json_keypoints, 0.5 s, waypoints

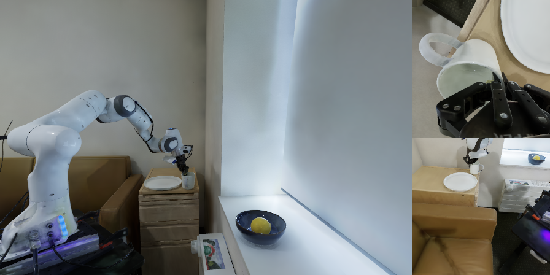R 780 109 270, 28 -7 -96, 25 97 0, 8. Camera -190 -855 713, 77 62 -13, 63 -78 1
{"arm": {"points": [747.2, 117.8, 385.1, 776.9, 95.8, 270.1, 784.0, 122.8, 270.1]}}

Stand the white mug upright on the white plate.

{"arm": {"points": [742.2, 139.9, 445.0, 773.1, 121.5, 330.1, 778.3, 140.9, 330.1]}}
